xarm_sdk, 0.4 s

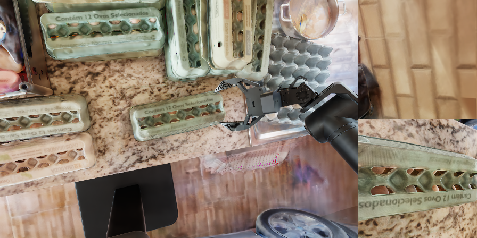R 275 -344 51, -4 71 -71, 100 6 0, 95. L 488 322 287, 92 -30 -25, -31 -95 -1, 95. Camera 307 -89 694, -7 -22 -97, -14 -96 23
right.set_servo_cartesian([275.2, -343.9, 51.3, 179.9, -45.1, 93.7])
right.set_gripper_position(850)
left.set_servo_cartesian([487.5, 322.0, 287.1, -177.2, -75.2, -20.7])
left.set_gripper_position(850)

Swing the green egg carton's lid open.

right.set_servo_cartesian([275.0, -343.6, 51.2, 180.0, -45.2, 93.7])
right.set_gripper_position(711)
